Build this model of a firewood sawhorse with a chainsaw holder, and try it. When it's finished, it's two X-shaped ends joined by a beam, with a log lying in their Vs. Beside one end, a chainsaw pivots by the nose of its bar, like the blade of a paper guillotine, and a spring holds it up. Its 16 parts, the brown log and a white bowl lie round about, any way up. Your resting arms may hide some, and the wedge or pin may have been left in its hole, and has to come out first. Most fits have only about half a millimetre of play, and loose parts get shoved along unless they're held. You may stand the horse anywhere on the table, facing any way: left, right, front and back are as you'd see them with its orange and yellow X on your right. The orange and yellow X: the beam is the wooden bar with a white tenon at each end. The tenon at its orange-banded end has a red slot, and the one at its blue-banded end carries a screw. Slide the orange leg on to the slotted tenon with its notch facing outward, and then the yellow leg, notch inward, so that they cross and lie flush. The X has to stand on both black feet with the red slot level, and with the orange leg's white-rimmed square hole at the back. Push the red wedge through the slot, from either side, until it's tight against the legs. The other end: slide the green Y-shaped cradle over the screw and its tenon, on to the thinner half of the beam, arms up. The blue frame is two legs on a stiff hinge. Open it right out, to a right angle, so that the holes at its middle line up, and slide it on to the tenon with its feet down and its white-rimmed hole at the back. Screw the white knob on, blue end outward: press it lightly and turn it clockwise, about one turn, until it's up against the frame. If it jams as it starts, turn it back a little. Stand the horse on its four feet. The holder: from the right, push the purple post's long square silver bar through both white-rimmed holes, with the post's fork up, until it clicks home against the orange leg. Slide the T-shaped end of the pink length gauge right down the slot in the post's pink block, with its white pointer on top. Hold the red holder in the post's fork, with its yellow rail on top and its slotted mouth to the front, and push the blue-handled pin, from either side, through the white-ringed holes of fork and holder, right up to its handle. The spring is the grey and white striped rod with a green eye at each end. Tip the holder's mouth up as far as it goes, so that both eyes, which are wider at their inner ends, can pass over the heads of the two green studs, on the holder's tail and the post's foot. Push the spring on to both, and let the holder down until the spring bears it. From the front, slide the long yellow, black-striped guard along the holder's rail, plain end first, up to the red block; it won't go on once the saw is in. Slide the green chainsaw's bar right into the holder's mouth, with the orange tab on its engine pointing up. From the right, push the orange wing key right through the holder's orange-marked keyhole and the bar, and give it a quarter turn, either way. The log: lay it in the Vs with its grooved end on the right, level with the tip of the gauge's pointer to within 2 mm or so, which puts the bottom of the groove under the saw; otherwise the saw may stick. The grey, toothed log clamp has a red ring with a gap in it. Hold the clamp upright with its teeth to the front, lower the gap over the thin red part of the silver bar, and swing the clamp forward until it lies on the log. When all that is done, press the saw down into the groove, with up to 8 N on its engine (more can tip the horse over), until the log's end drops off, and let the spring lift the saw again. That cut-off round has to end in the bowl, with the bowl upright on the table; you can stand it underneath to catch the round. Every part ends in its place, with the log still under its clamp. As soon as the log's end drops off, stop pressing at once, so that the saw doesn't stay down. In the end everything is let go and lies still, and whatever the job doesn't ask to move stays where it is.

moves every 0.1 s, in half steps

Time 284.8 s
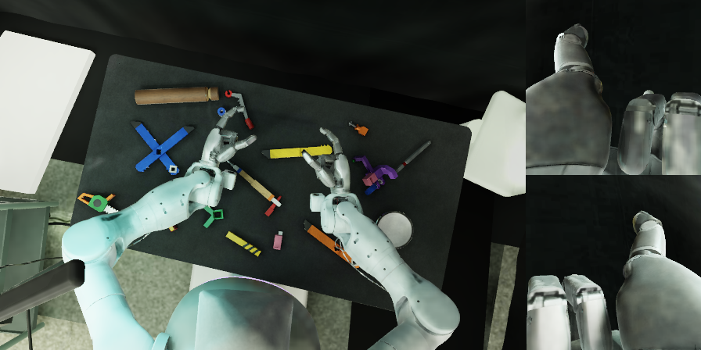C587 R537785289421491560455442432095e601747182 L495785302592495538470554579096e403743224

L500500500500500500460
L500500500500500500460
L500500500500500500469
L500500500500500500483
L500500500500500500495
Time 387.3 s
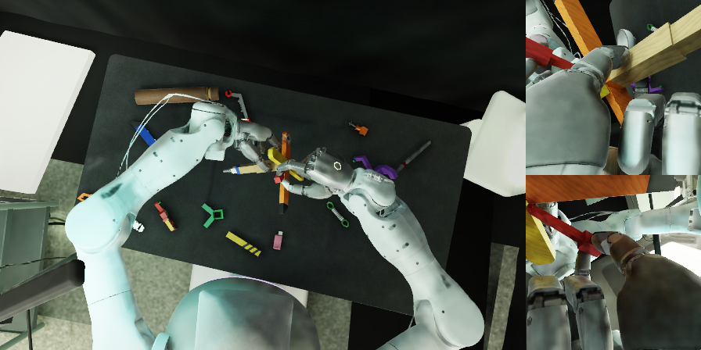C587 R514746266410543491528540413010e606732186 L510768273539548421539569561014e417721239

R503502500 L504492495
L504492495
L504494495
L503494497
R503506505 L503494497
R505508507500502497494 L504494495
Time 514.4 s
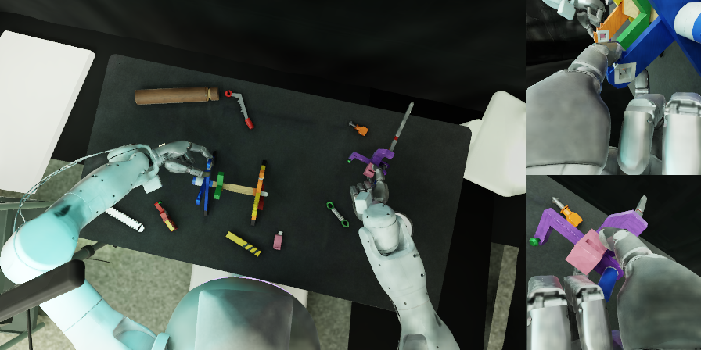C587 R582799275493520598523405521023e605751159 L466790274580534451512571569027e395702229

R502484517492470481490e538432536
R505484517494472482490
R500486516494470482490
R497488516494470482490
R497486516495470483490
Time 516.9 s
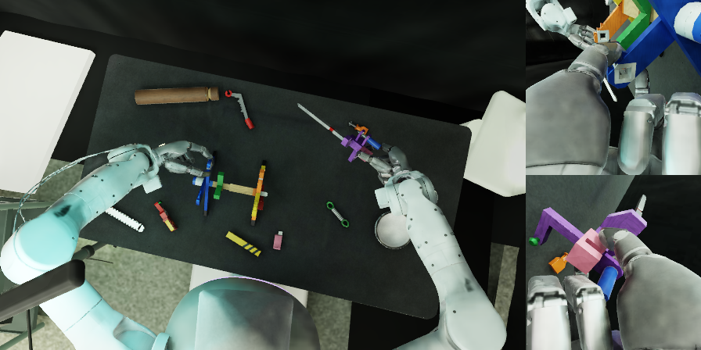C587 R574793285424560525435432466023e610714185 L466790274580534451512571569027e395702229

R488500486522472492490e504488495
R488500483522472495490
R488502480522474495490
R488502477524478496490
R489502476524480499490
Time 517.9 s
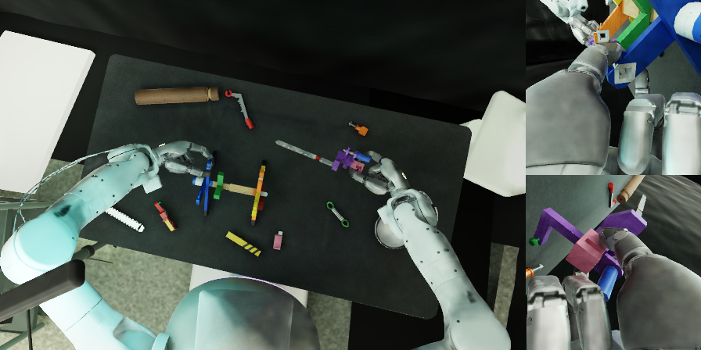C587 R569794275420557519452457424023e613715179 L466790274580534451512571569027e395702229

R493502487513490500490
R494500488513492500490
R496500486514492501490
R493502487512490502490
R496500489510492500490
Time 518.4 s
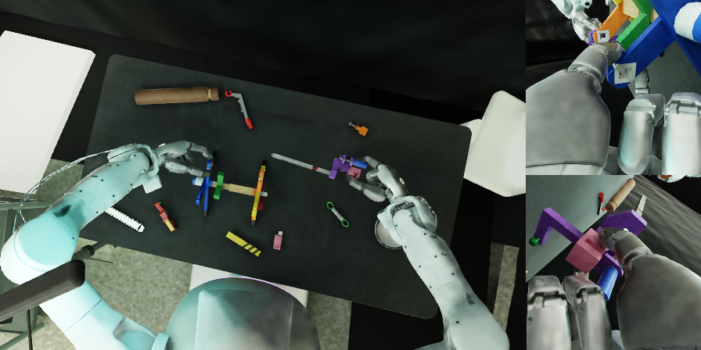C587 R567795271418554518460467415023e613717177 L466790274580534451512571569027e395702229

R496500492510494500490
R496500492508494499490
R496500492508494499490
R498500493507494501490
R498500493507496501490
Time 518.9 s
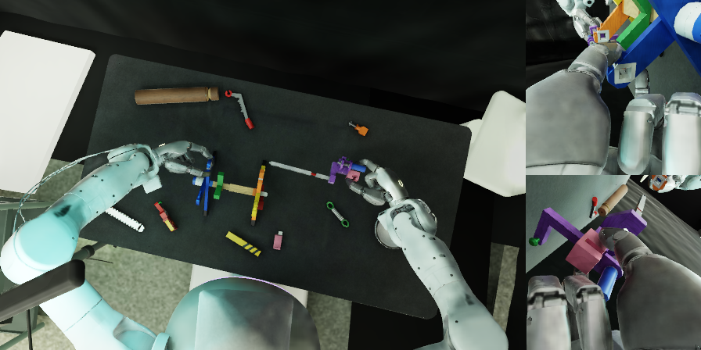C587 R566795269417553518465474410023e613718177 L466790274580534451512571569027e395702229

R496500492507496501490
R497500495
R498500496504496501490
R498500493507496501490e500514490
R497500495507496501490e502514488
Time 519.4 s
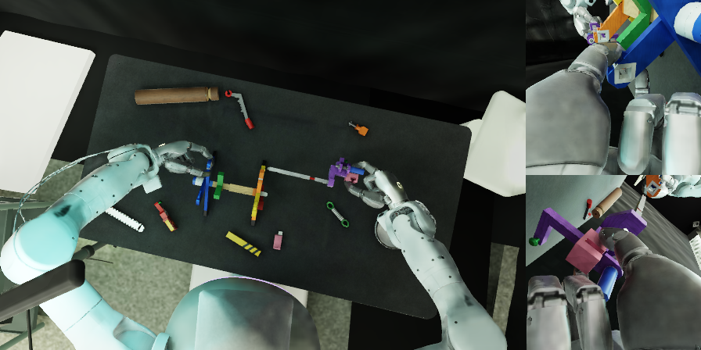C587 R565795267416551517468479408023e613720176 L466790274580534451512571569027e395702229

R498500493506496499490
R498498493506494499490
R498500493507494501490
R497500495507496501490
R497500497
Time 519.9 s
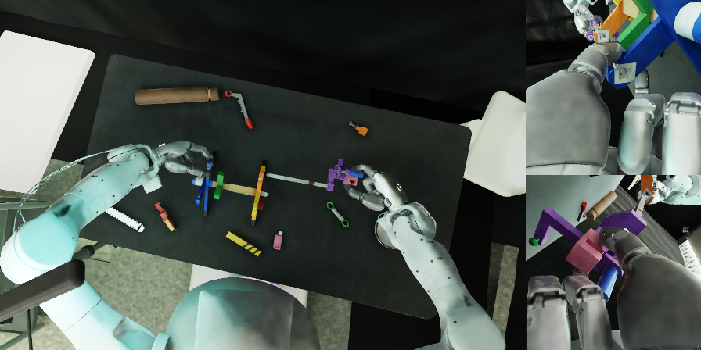C587 R564795266415550517472484405023e613721175 L466790274580534451512571569027e395702229

Re501510493
Re501508493
hold
hold
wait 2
R497498497
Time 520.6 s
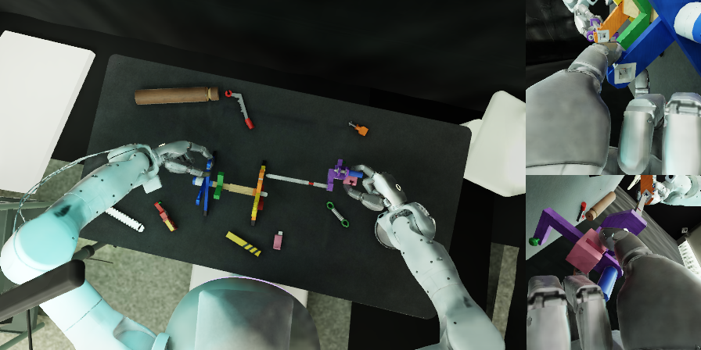C587 R564795265415550516472485405023e613722174 L466790274580534451512571569027e395702229

R495500496
R493500497500500503490
R493500497
R493500497500502503490
R493500497
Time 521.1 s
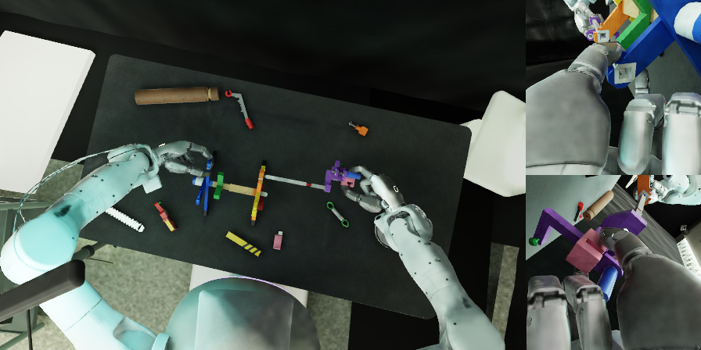C587 R562795264414549517472484405023e614723174 L466790274580534451512571569027e395702229

R495500496e502512488
Re502512488
hold
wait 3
R497500500
R496500499
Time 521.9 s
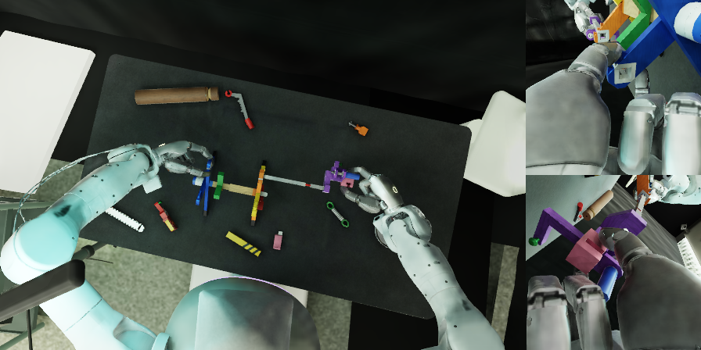C587 R561795264414548517472484405023e614724172 L466790274580534451512571569027e395702229

R494500501
R493500502
R492500501
R492500501
R490500502
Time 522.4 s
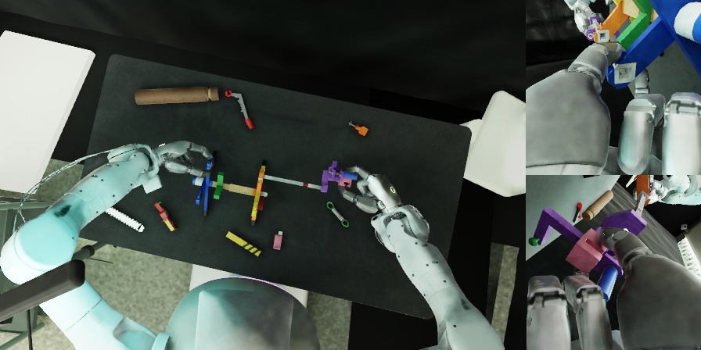C587 R560795264414549518472484405023e614724172 L466790274580534451512571569027e395702229

R490500502e499510494
R493500502e501512493
R494500501
R492500501
R492500501
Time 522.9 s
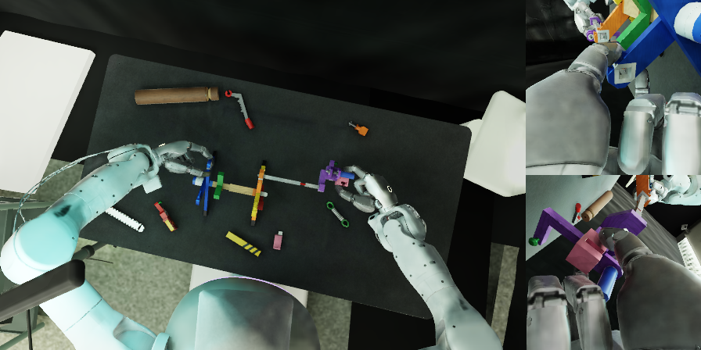C587 R558795265414549518472484405023e613726172 L466790274580534451512571569027e395702229

R490500502
R490500502
R492500501
R492500501
R490500502
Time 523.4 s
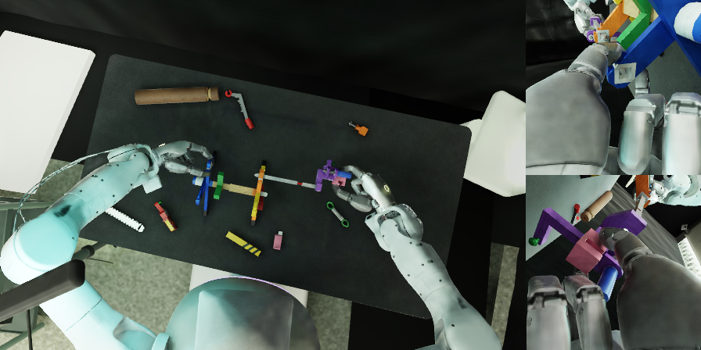C587 R556795265414549518472484405023e613726173 L466790274580534451512571569027e395702229

R493500502
hold
Re501508493
Re501508493
hold
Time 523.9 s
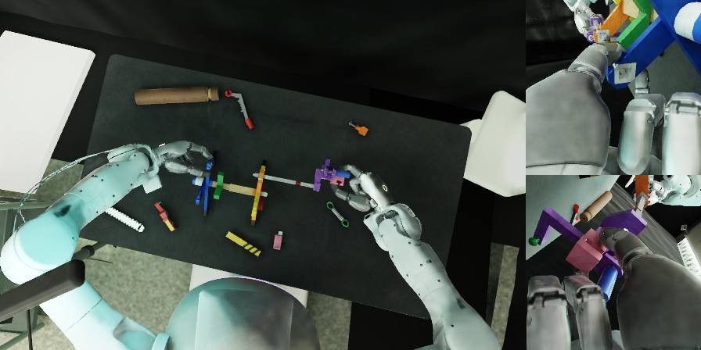C587 R555795265414548517472484405023e613727172 L466790274580534451512571569027e395702229

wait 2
R497500500
R494500501
R492500501
R490500502
R492500501
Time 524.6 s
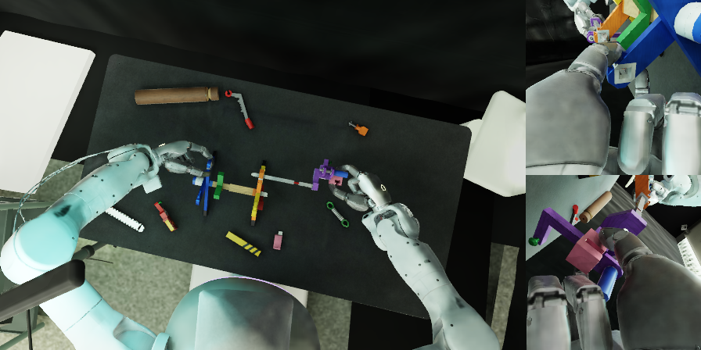C587 R553795266414548517472484405023e613727173 L466790274580534451512571569027e395702229

R492500501
R493500502
R493500502
R490500502
R490500502
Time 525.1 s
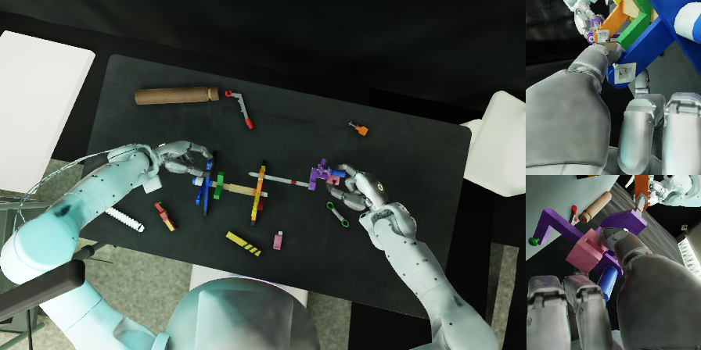C587 R551795266414548517472484405023e613728173 L466790274580534451512571569027e395702229

R492500501
R492500501
R492500501502502501490
R492500501
R492498504
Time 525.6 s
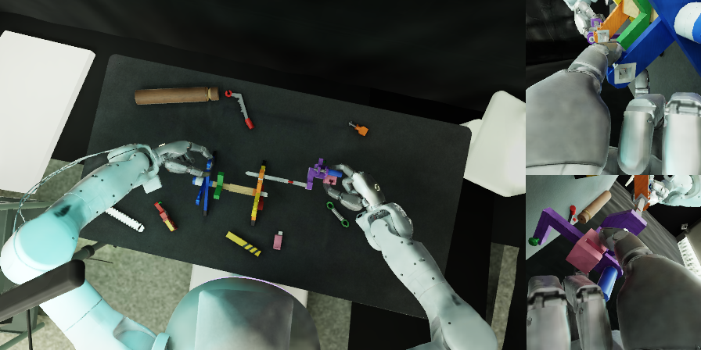C587 R549795266414548518471484406023e612728174 L466790274580534451512571569027e395702229

R492498504
R493500502e498510496
R493500502e498510496
R494500501
R493498502
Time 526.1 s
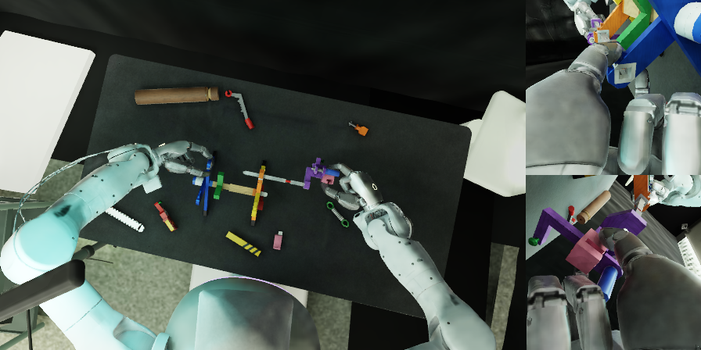C587 R548795267414548518471484406023e612729174 L466790274580534451512571569027e395702229

R493500502
R493500502
R492500504
R490498502
R492498501
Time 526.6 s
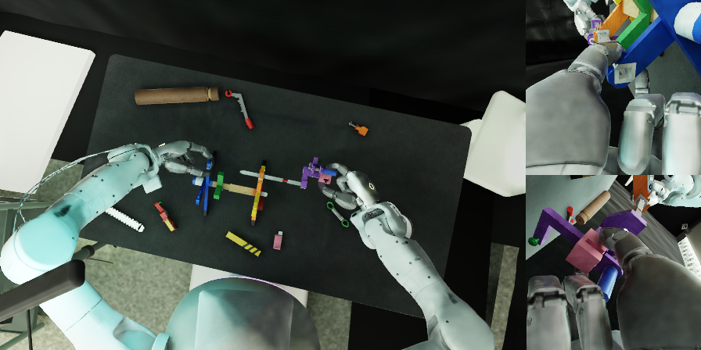C587 R546795267414548518471484406023e612730174 L466790274580534451512571569027e395702229

R493500502
R492500504
R490500502
R493500502
R493500502
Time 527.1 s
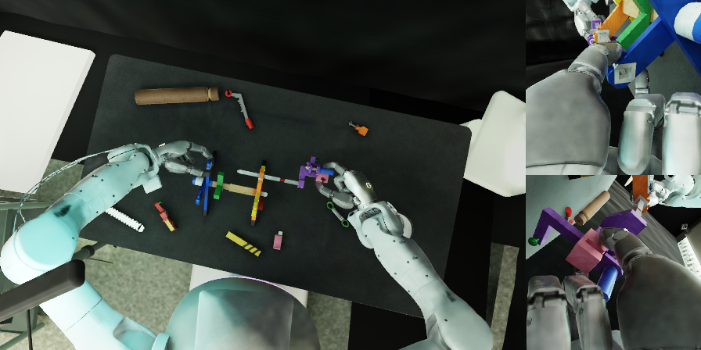C587 R544795268414548518471484406023e611730175 L466790274580534451512571569027e395702229

R492500501
R492500501
R492500504
R492498504
R492498501
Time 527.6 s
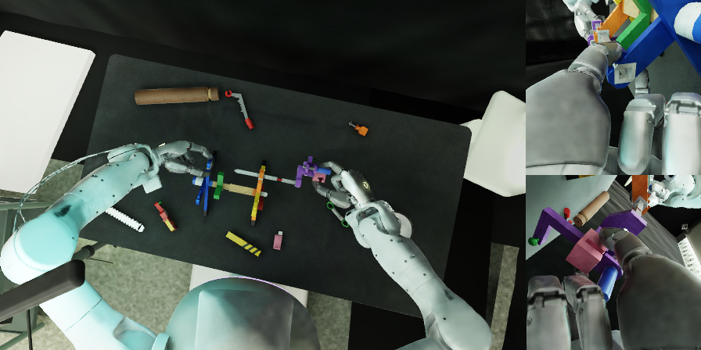C587 R542795268414548518471484406023e611731176 L466790274580534451512571569027e395702229

R492500501
R492500501
R494500501
R493500502
R493500502
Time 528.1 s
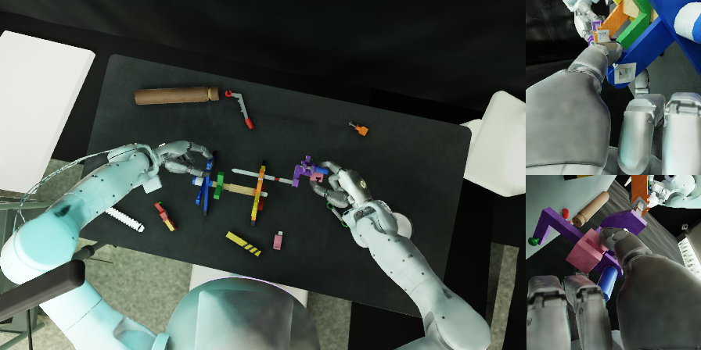C587 R540795268414548518471484406023e610731177 L466790274580534451512571569027e395702229

R493500502
R492500501
R490500502
R490500502
R492500501
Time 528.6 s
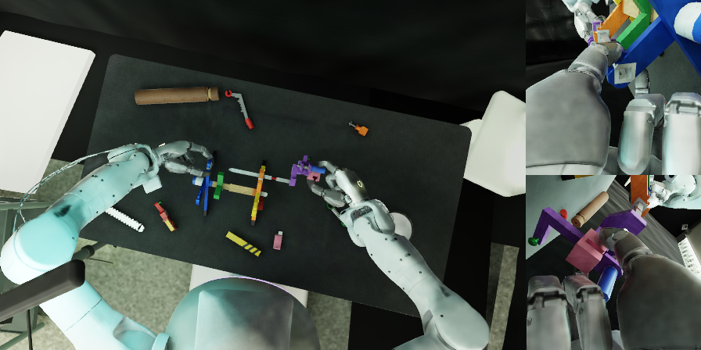C587 R538795269414548519471484406023e610731178 L466790274580534451512571569027e395702229

R493500502
R493500502
R492500501
R492500501
R492500501
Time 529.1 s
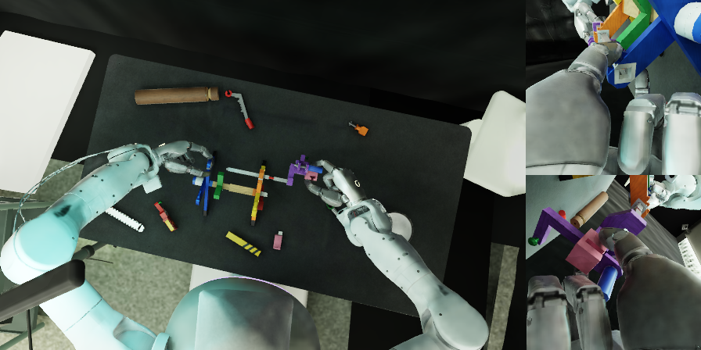C587 R536795269414548519471484406023e609732179 L466790274580534451512571569027e395702229

R490500502
R490500502
R492500501
R493500502
R493500502
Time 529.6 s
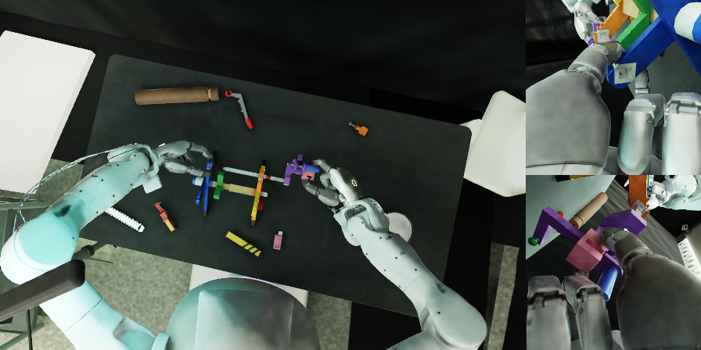C587 R534795269414548518471484406023e609732180 L466790274580534451512571569027e395702229

R492500501
R494500501
R494500501
R492500501
R490500502
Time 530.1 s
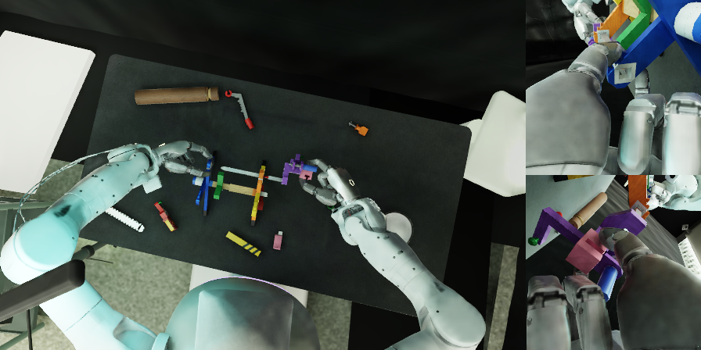C587 R532795270414548519471484406023e608733181 L466790274580534451512571569027e395702229

R490500502
R492500501
R493500502
R493500502
R492500501
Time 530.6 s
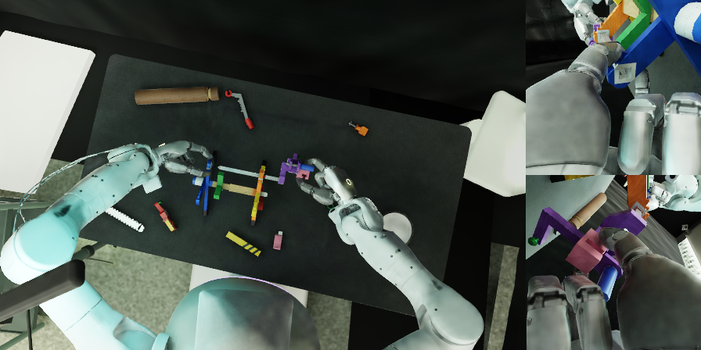C587 R530795270414548519471484406023e608733182 L466790274580534451512571569027e395702229

R492500501
R492500501
R492500501
R490500502
R490500502
